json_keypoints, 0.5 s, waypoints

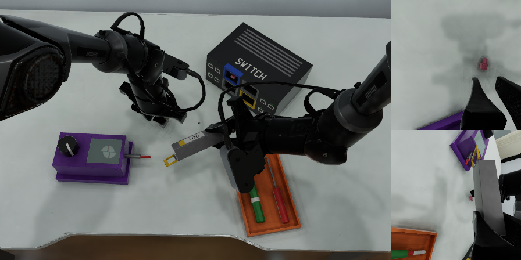R 315 -44 110, 35 71 -62, 60 34 73, 24. L 397 73 34, 6 -5 -100, -50 -86 1, 28. Camera 1 0 707, 48 -1 -88, 0 -100 1
{"right": {"points": [272.7, -128.8, 183.6, 301.5, -51.5, 93.7, 327.7, -36.5, 125.8]}, "left": {"points": [389.1, 78.0, 153.7, 384.6, 52.0, 34.2, 408.7, 93.2, 33.8]}}

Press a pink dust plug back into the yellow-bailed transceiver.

{"right": {"points": [278.1, -145.8, 190.6, 314.4, -61.8, 112.4, 322.2, -52.6, 128.4]}, "left": {"points": [392.6, 74.5, 159.8, 391.2, 48.1, 40.5, 414.6, 88.2, 40.4]}}
